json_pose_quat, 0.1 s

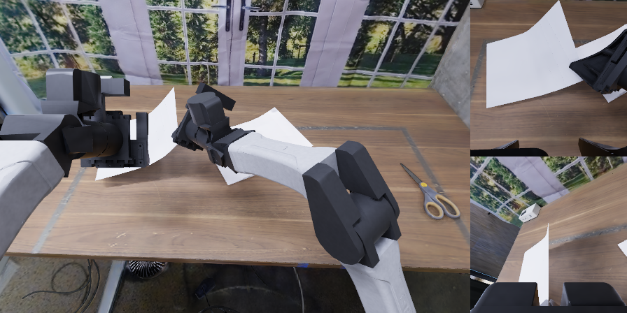R 478 196 150, 75 57 -33, 24 -71 -66, 1. L 332 254 212, 73 1 -69, 2 -100 1, 74. Camera -46 19 629, 69 3 -73, 3 -100 -1
{"right": {"position": [0.478, 0.196, 0.150], "rotation": [0.378, -0.814, 0.054, -0.437], "gripper": 0.001}, "left": {"position": [0.332, 0.254, 0.212], "rotation": [0.000, 0.918, 0.009, 0.396], "gripper": 0.074}}

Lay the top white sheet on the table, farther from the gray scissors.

{"right": {"position": [0.479, 0.235, 0.112], "rotation": [0.356, -0.817, 0.063, -0.450], "gripper": 0.000}}
